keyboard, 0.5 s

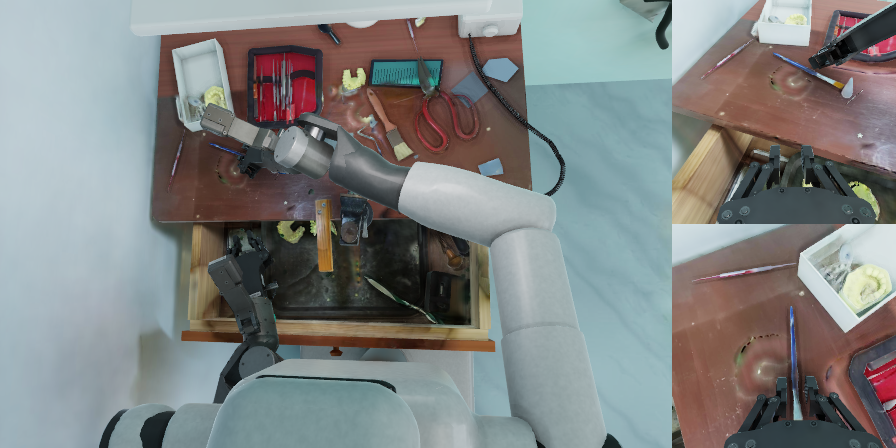R -312 935 285, -62 74 25, 38 0 92, 17. L -307 927 117, -30 40 87, 95 1 32, 20. Camera 973, -14 98 15, 99 14 0

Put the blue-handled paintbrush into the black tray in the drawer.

R> a2 f3 w1 x1
